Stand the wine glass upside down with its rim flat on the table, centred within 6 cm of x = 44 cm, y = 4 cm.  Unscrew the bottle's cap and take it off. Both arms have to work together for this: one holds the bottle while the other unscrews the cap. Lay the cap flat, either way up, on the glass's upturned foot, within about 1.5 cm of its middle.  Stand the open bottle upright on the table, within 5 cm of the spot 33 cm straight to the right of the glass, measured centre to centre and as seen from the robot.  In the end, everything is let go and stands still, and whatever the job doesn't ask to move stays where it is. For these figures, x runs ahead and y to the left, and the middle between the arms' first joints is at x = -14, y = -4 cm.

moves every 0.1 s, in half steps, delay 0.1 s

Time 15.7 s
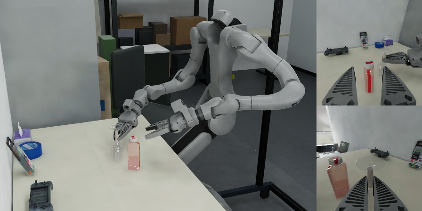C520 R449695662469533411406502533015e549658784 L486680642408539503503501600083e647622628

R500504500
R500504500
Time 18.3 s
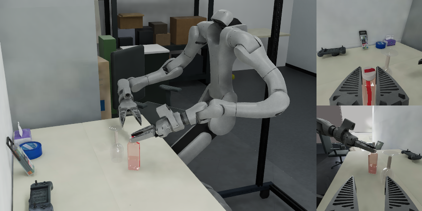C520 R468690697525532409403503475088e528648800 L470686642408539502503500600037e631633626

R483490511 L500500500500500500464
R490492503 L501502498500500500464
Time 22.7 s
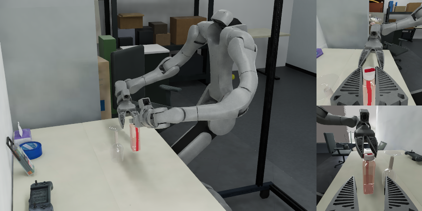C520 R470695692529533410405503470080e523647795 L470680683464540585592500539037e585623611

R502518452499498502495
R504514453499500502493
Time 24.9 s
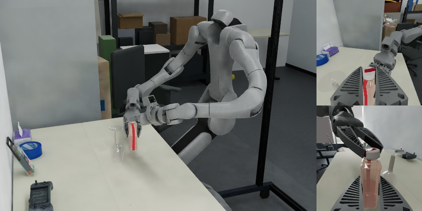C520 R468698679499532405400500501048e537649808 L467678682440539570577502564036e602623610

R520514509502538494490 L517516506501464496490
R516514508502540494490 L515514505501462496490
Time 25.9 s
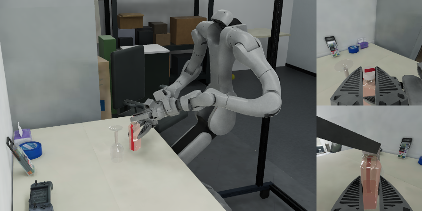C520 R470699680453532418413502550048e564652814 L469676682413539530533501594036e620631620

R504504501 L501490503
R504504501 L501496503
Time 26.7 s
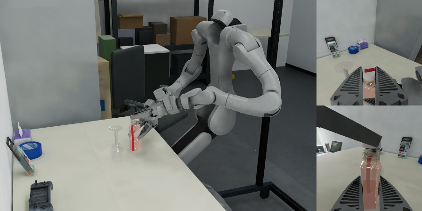C520 R470700680453533418413502550048e564651814 L469674682413539530533501594036e620631619

R484498528500504500490
R466498558500508500490 L495500496500498500490
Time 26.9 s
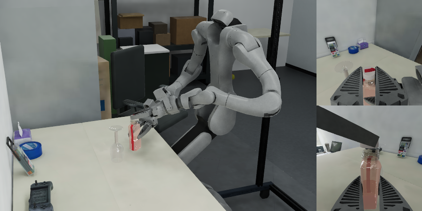C520 R468700683452533418414502551048e564651815 L469674682413539530533501594036e620631619

R455496579500510500490 L489500490
R447498589502512501490 L477500481500494500490
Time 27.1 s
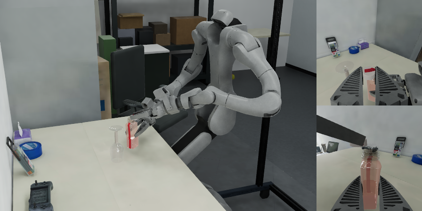C520 R463699691449532420416502555048e564649818 L468674681413539529532501595036e619632620

R443502592500514500490 L469500474500490500490
R436504590500516500490e513492511 L458498468502488501490
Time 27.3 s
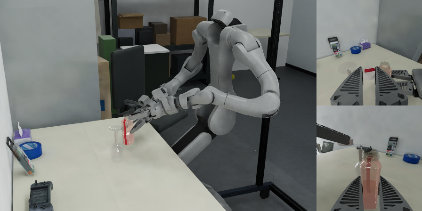C520 R456698700445532423419502559048e565647821 L465674678412539526529501596036e618633620

R431508586501518498490e510498501 L452498462502486501490
R430508581501520498490 L449498458500484500490
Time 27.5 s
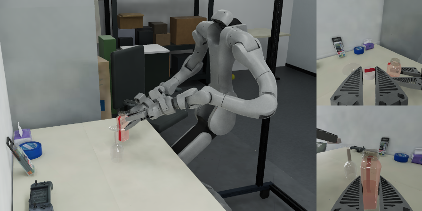C520 R448698709440532427423502564048e565647822 L460674674411539522524501597036e615635621

R425508584501520498490 L448498460500486500490
R423504585500520500490 L451498463502488501490
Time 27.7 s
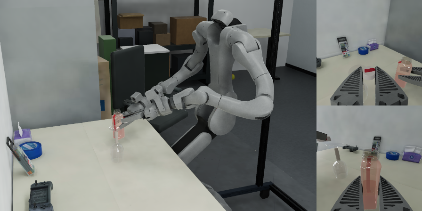C520 R441699718435533432428502570048e565647822 L455674669410539517519501598036e611637623

R421502584500520500490 L456502467502488501490
R423500579499518502490 L470506478502492501490
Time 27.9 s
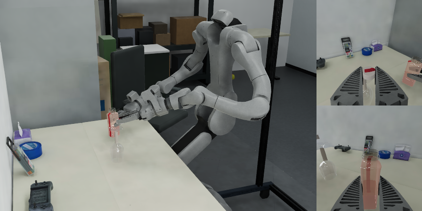C520 R433700727430533437433502575048e564647822 L451674666409539513514501599036e608639624

R424500575499518502490e491514478 L478508484500494500490
R442508554497514501490e494516475 L488508492
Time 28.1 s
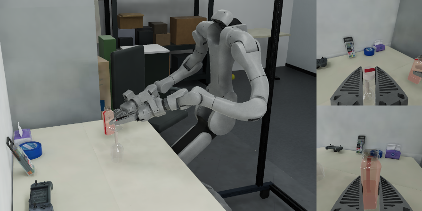C520 R425700736426533441439502579048e563648820 L449675664409539511512501599036e607640624

R466520530500508500490 L494508498
R483518511 L497506501
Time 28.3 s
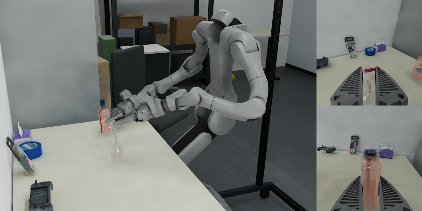C520 R421703740424533444442503581048e562649818 L448676663409540510512501599036e606640625

R494516498
R500512494 L499496504
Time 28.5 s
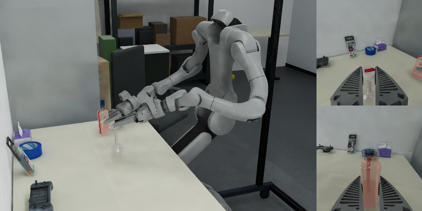C520 R420705740424533444442502581048e562650817 L448676663409540510512501599036e606640625

R500504494 L499498502
R501498492
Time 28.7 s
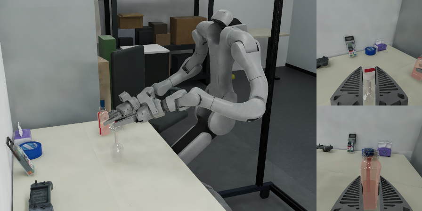C520 R420706741424533445442502581048e562650817 L448676663409540510511501599036e606641625

R501498492
R501498492
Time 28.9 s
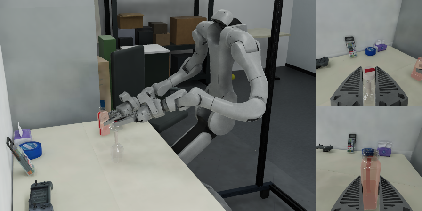C520 R420706740424533445442503581048e562650817 L448676663409539510512501599036e606641625

R501498492
R500498494
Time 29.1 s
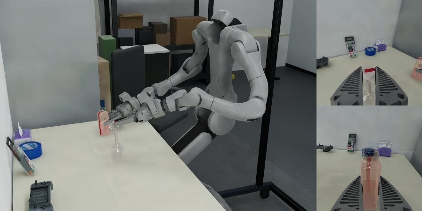C520 R420706740424533444442502581048e562650816 L448676663409539510512501599036e606641625

R499498496
hold
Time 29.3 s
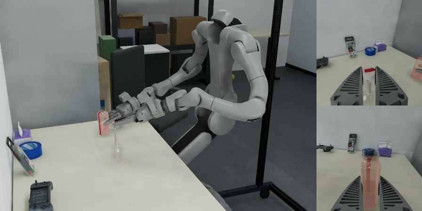C520 R420705740424533444441502581048e561650816 L448676663409539510512501599036e606641625

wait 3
L500504500
L500508500
L498508499
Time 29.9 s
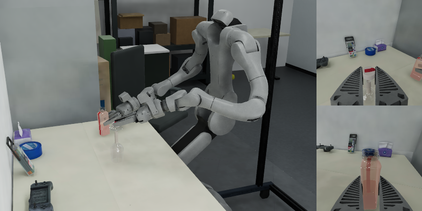C520 R420705740424533444441502581048e561650816 L448677664409539510512501599036e606641625

L498508499
L498508499
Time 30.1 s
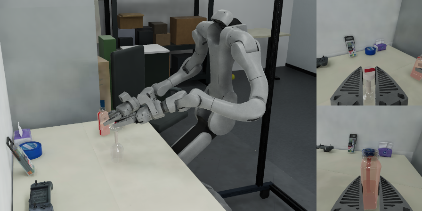C520 R420705740424533444441502581048e561650816 L448678664409539510512501599036e606641625

L500506500
L500508500
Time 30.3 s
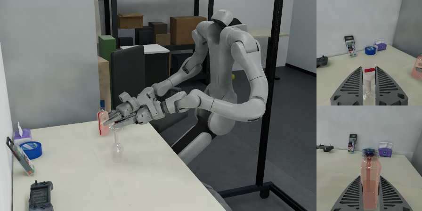C520 R420705740424533444441502581048e561650816 L448678664409539510512501599036e606641625

L500510500
L500508500
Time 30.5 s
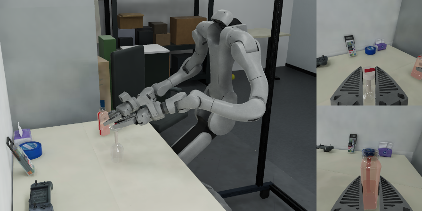C520 R420705740424533444441502581048e561650816 L448679664408539510512501599036e606641625

L500506500
L500500500
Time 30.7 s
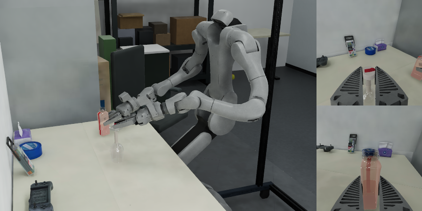C520 R420705740424533444441502581048e561650816 L448679664408539510512501599036e606641625

hold
hold
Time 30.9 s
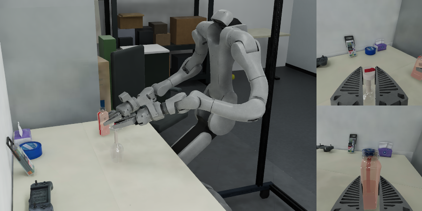C520 R420705740424533444441502581048e561650816 L448679664408539510512501599036e606641625

hold
hold
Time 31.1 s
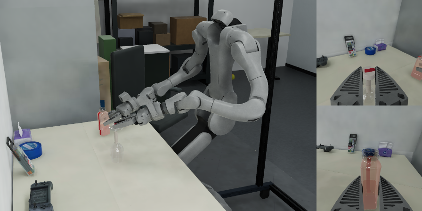C520 R420705740424533444441502581048e561650816 L448679664408539510512501599036e606641625

hold
hold
